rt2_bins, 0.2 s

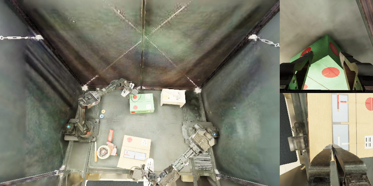R -253 -9 175, 25 46 -85, 97 -14 21, 0. L 320 107 83, -14 -20 -97, 84 -54 0, 54. Camera -175 8 1137, 44 0 -90, 2 -100 1

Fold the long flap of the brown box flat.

0 105 130 124 134 117 129 255 128 128 128 128 128 128 0
